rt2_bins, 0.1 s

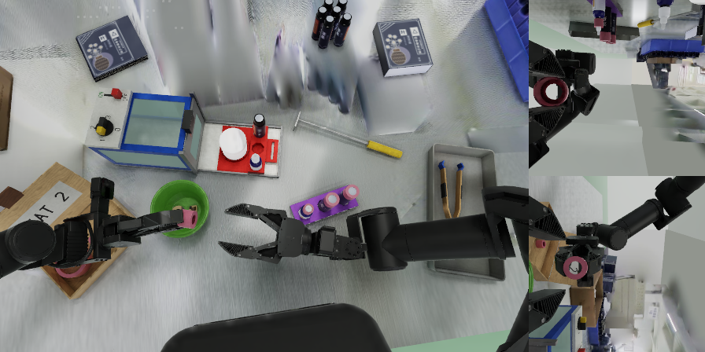R 249 73 219, 21 97 8, 98 -21 0, 58. L 266 160 221, 14 -98 16, 3 16 99, 35. Camera 176 -2 830, 27 -1 -96, -5 -100 0

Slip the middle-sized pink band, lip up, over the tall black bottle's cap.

0 128 128 128 128 128 128 119 128 125 128 123 129 128 199
